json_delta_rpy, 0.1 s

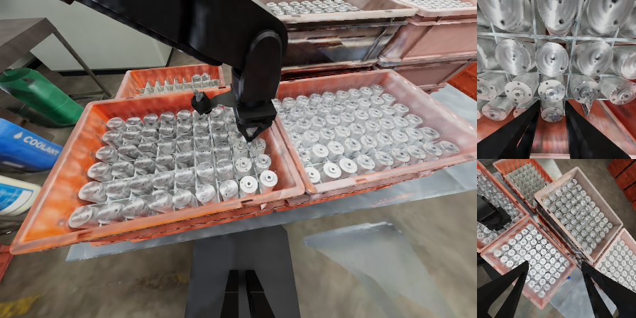R 532 -253 527, 45 33 -83, 81 -55 22, 84. L 435 0 200, -1 0 -100, 98 19 -1, 39. Base. Camera 218 25 444, 50 0 -87, 0 -100 0

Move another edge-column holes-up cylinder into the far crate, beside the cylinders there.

{"left": {"position": {"x": 0.2, "y": -2.3, "z": 0.5}, "rotation": {"roll": 0.0, "pitch": -0.3, "yaw": -0.2}}}
